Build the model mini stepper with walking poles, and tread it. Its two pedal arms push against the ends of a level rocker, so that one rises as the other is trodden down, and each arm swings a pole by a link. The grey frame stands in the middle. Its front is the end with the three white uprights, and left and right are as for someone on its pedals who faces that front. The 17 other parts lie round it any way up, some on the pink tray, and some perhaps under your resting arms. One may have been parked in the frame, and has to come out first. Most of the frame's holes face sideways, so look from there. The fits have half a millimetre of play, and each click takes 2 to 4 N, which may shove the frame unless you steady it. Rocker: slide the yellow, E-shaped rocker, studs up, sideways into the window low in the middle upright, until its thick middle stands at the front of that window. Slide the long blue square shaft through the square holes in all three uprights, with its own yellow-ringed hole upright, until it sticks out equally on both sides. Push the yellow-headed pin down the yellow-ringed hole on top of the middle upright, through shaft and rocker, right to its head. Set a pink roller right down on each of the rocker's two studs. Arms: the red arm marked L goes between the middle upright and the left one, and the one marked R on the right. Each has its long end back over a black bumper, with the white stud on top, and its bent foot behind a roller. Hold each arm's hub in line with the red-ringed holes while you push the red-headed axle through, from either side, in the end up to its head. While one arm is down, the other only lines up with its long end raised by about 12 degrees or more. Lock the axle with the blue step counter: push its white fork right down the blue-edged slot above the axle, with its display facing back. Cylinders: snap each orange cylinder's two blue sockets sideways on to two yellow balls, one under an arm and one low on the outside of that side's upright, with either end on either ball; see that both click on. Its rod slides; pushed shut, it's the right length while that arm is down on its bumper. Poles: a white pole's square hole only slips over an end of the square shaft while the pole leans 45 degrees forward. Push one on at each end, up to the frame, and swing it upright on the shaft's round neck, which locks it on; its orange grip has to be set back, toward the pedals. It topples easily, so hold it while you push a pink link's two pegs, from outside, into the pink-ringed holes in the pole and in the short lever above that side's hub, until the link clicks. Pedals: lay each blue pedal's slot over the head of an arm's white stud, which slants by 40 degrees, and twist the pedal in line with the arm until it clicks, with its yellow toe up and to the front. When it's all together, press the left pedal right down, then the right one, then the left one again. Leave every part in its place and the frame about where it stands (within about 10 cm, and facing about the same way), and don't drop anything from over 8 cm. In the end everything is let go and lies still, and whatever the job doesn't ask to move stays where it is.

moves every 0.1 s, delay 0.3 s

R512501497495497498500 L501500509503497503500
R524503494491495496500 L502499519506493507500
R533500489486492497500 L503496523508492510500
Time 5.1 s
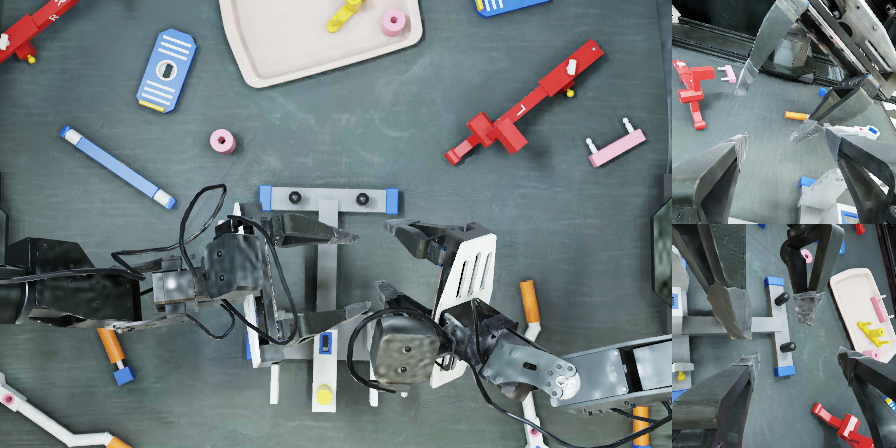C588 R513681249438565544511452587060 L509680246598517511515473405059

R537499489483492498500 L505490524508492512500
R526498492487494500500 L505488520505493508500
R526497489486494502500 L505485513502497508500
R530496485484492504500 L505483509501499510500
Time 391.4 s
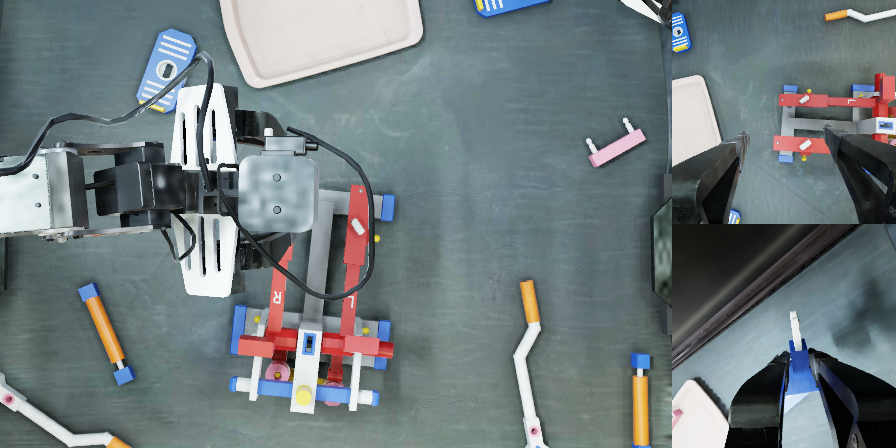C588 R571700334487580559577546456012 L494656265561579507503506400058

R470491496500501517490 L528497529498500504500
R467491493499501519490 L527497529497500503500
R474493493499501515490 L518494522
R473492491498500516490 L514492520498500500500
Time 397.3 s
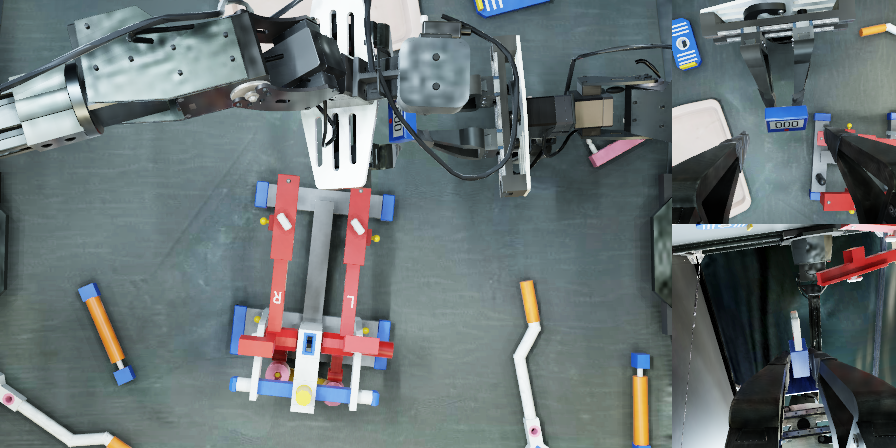C588 R518680281402517494504489401012 L515666282553585500503499400058

L506512499
L506514497
L506512497
L504509497
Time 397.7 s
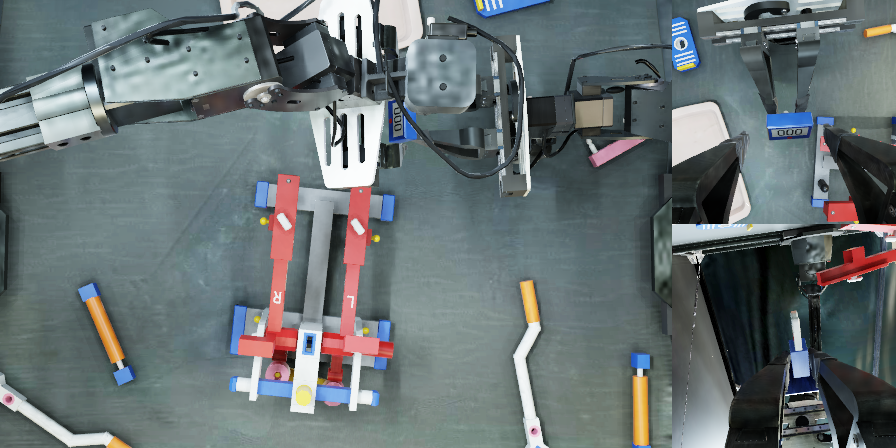C588 R518680281402517494504489401012 L517669283553585501503499400058

L503508498
L502506497
L502505498
L502505498
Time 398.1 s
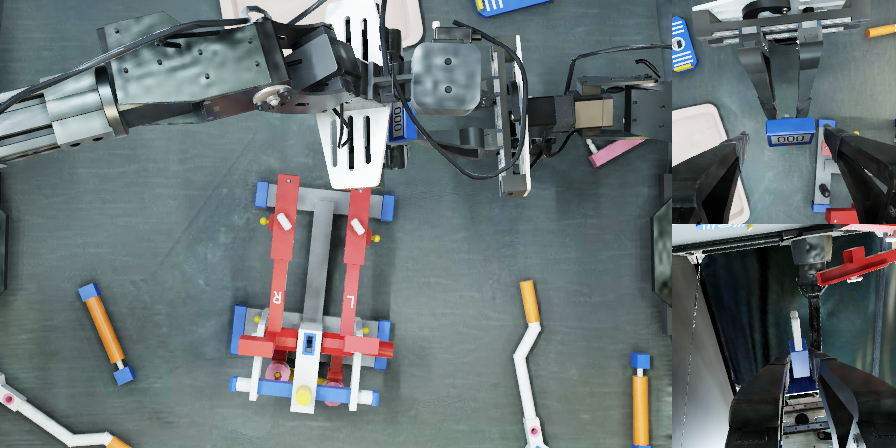C588 R518680281402517494504489401012 L518671283553585501503499400058

L502505497
L501503499500499500468
L501502499500500500468
L500502500500500500480
L500501501500500500488
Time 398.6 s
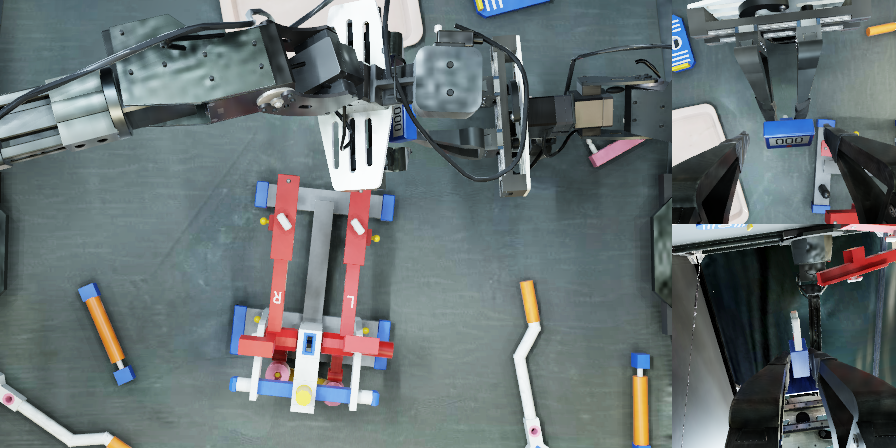C588 R518680281402517494504489401012 L518672282552585500503499400053

L500502501500500500488
L500502501500500500488
L500503501
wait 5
R500500501500500501514
R500500501500500501513
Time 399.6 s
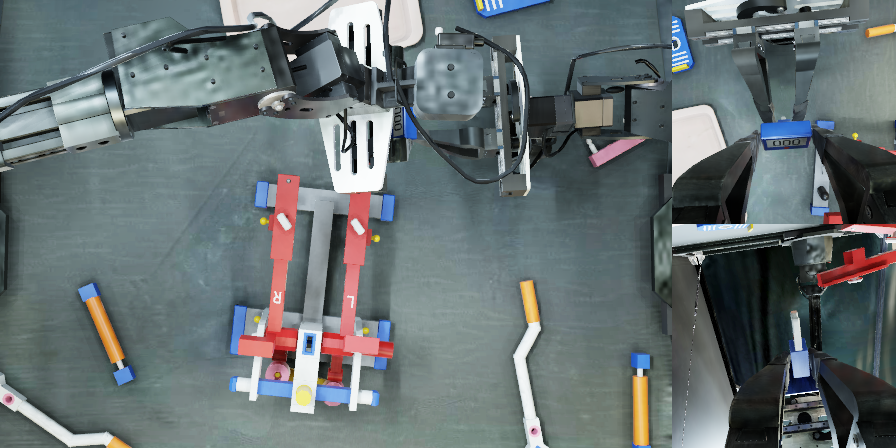C588 R518680281402518494504489401012 L519672282553585500503498400039

R500499501500500501510
L500500498
L500499497
L500500498
R514497502 L500499497
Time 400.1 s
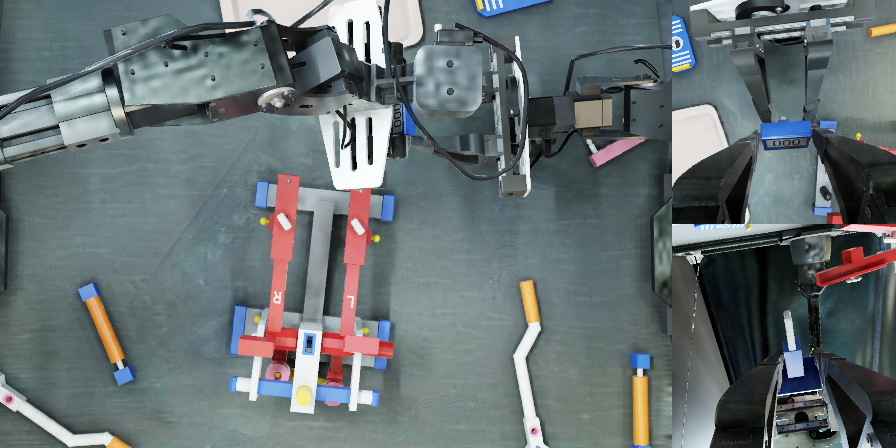C588 R518680280402517494504488401023 L519673283553585501503499400039

R527495503
R533496502
R532499500 L499499502
R522503494501498497500 L499499503
R513505489502497496500 L499499502
R507508483505494495500 L499498502
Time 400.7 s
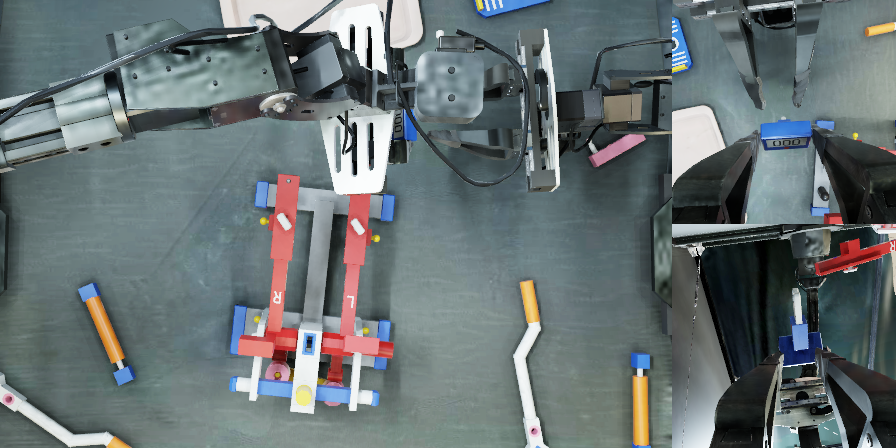C588 R526677281401515494504490401023 L519673281552585500502499400039

R505511478507492494500 L499498502
R505513472511489493500 L501491493501505502490
R505515466513487491500 L502485485502511503490
R506515465515486491500 L504477476503517503490
